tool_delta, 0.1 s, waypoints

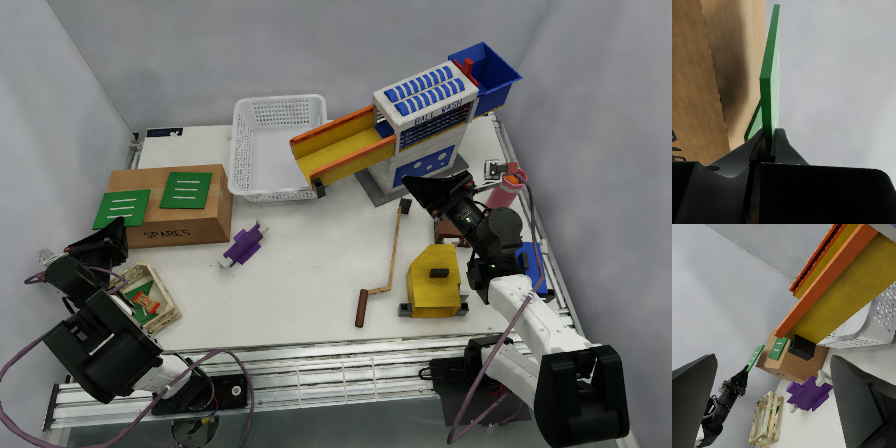R 152 649 477, -56 -17 81, 33 85 40, 83. L -499 763 454, -25 12 96, -2 -99 12, 5. Camera 932, -1 86 51, 100 1 0

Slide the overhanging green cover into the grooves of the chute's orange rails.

R500500500499500499501 L474550504496486501495
